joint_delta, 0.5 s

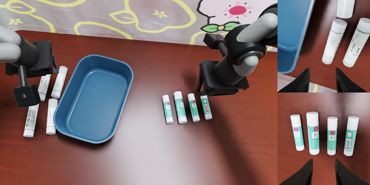R joints -76 32 -95 -59 127 53 9, 442 -209 106, -1 20 -98, 0 -98 -20, 28. L joints -68 21 -76 -42 -70 -53 -7, 535 176 101, 17 -22 -96, 0 98 -22, 32. Camera 232 3 601, 41 -9 -91, -10 -99 5

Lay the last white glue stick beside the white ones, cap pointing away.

L493504495488507503495501
